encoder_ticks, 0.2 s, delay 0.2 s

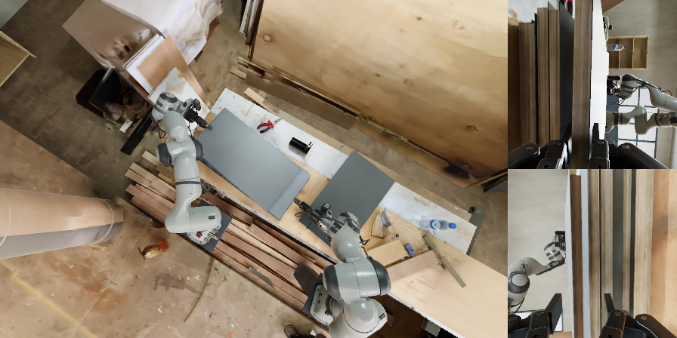R joints 60 35 -26 -143 136 92 -78, 361 16 88, 17 97 -16, -2 -16 -99, 48. L joints 38 74 26 -54 -65 48 59, 474 689 117, -3 -99 -15, -1 -15 99, 21. Camera 160 191 1431, 17 10 -98, 51 -86 0
2726,2444,1755,416,3598,3094,1163,48,2477,2884,2343,1433,1313,2595,2724,21

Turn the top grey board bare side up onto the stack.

2726,2444,1756,417,3598,3095,1166,49,2388,2751,2358,1198,1352,2640,2799,0
